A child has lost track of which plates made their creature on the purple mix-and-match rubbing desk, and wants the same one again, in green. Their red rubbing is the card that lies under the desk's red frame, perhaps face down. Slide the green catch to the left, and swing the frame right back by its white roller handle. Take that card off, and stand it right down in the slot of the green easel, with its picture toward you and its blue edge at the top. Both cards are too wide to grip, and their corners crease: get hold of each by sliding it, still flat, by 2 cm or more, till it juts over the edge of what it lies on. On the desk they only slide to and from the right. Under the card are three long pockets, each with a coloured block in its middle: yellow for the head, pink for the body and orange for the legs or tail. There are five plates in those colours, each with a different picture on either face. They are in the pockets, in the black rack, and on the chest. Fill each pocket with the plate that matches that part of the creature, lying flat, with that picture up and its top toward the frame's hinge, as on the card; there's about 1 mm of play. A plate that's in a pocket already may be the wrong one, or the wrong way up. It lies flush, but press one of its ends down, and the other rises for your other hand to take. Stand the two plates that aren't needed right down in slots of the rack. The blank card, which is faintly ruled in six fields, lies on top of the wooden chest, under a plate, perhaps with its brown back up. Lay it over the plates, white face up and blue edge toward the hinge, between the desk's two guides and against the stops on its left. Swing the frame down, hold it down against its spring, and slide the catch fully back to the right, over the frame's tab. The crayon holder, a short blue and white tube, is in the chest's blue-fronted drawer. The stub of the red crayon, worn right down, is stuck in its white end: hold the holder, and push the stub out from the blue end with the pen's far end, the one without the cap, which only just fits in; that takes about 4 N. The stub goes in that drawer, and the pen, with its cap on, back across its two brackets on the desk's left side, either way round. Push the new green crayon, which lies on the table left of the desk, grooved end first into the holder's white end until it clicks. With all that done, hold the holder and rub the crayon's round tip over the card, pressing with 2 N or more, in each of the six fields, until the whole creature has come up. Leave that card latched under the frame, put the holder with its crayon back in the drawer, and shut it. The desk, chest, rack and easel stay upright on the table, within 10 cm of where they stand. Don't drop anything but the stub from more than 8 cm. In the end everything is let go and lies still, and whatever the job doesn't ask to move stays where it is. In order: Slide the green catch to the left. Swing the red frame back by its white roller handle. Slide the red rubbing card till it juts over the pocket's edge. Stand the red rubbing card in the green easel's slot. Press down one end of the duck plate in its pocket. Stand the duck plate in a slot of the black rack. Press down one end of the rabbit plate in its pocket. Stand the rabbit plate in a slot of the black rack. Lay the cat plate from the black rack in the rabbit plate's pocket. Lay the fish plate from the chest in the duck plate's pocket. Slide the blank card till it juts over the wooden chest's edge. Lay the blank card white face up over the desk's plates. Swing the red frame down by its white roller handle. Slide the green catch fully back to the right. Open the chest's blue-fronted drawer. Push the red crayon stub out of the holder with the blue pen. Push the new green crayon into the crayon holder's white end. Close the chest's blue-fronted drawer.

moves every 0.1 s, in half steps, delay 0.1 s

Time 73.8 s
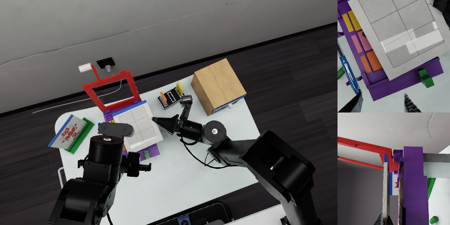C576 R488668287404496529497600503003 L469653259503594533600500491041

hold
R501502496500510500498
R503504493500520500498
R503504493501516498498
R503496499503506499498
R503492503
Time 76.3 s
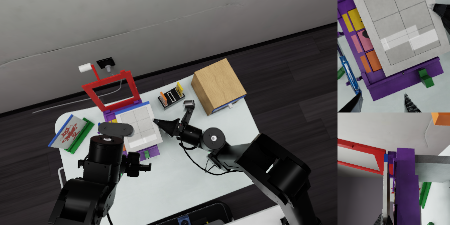C576 R489670286407498537499600504003 L469653259503594533600500491041

R498508499494500500498
R500504500498500499518
R500504500498500499518
R516504502498500499513
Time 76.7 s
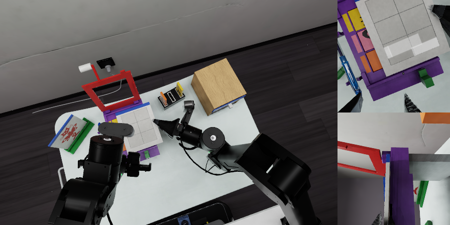C576 R489671286407499537500600502012 L469653259503594533600500491041

R534504506
R527502508517496489500
R511500506534490479500
R495502502559484462494
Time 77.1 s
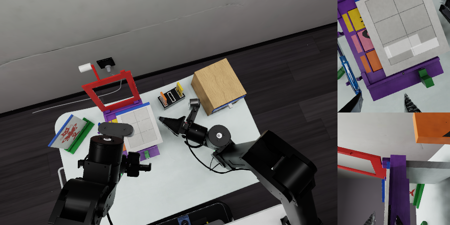C576 R494671288407500537504600507019 L469653259503594533600500491041

R491508501575480449494
R492510504586480441492
R495512507589478439495
R495514507590478438500
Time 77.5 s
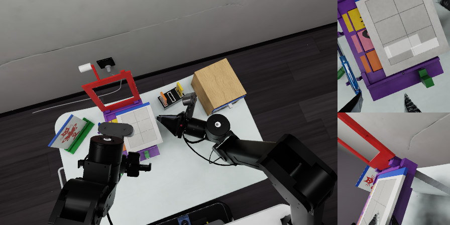C576 R492670289405513529527581553011 L469653259503594533600500491041

R496516505590478438500
R498516506584480442500
R498516506576482445500
R499514504557486457491
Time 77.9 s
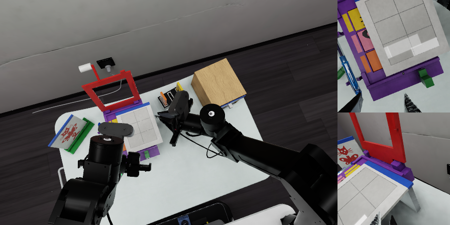C576 R492670291409531528537529588010 L469653259503594533600500491041

R499512502542490469491
R502510501522494482500
R500508500509498493500
R500504500
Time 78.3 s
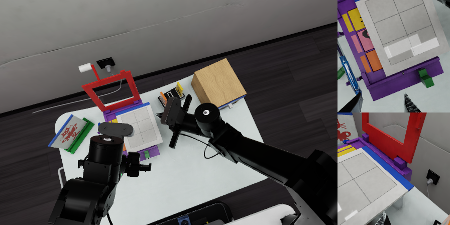C576 R492671291413539531534501594000 L469653259503594533600500491041

hold
hold
hold
R487502482498496499500
R476502467498492499500
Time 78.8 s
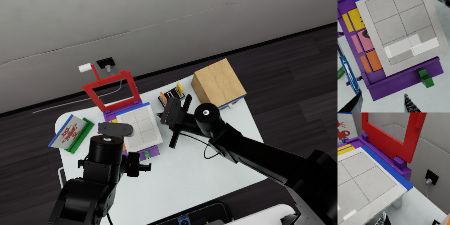C576 R492672291413539531534500594000 L469653259503594533600500491041

R467502458498488499500 L491486518508480490500
R468502456498488499500 L484474537514462480500
R475502465498490499500 L477454562526438465500
R483502472498492499500 L471442577532422454500
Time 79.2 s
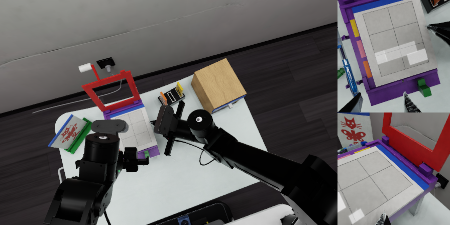C576 R486671284411539526528500596000 L468650263504592539600493506041

R492504486 L470436585535416447500
R496504492 L469434587536416443500
R513488511500500500514 L469436587537420437500
R530472528503502499506 L469436587538424433500
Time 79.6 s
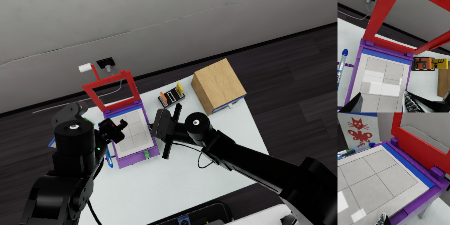C576 R485671282411539524526500597001 L460640278504580560576459550041

R543464493504482484512 L469432589539428429500
R547468449502458471508 L467430588540430427500
R547476402497436467521 L469434582538438427500
R554484386491426467515 L469438576537446431500
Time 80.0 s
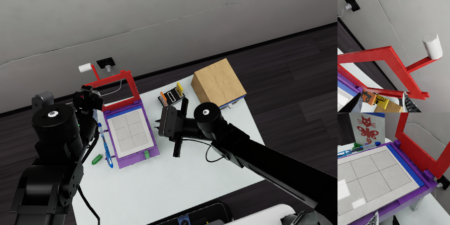C576 R492663280412547513512494599017 L455629294501562578525424560041

R549492403490440475509 L479450556530462447500
R539494425490456486500 L485462539523474462500
R523500457492476493500 L492476521514486480500
R510498480493488497500 L496484509507494492500
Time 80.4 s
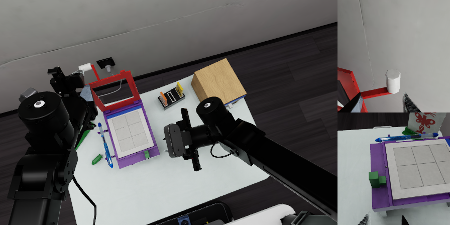C576 R499661265420558483479498598029 L450623304498550587487414549041

R504498491496496500500 L499490504
R503500493495498502500 L499492502
R503500493496498500500 L499492502
R502498494496498500500 L499492502
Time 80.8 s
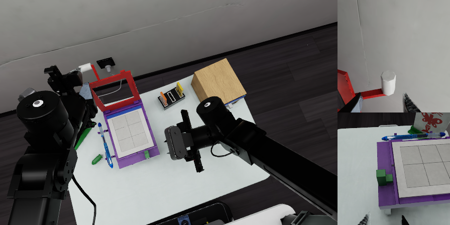C576 R499660264421558481476499597029 L450622304498549587485414548041

R502498494 L499494502
L499496502
hold
hold
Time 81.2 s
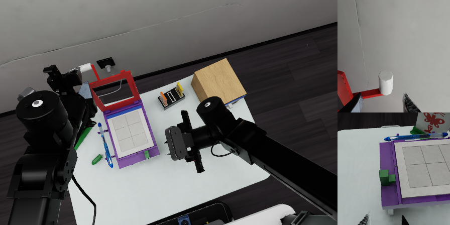C576 R500660263421558480476501597029 L450622305497548588484413547041

hold
L500508517
L500516534
L500524540
L499526536
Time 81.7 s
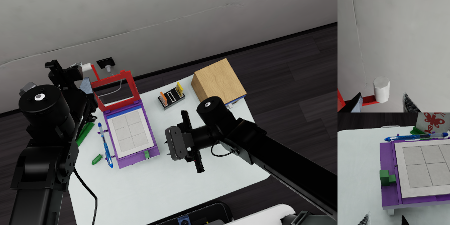C576 R500660263421558480475501597029 L450623309497547588484413546041

L501512520
L502504507
L500498500500500500468
L500502500498500499468
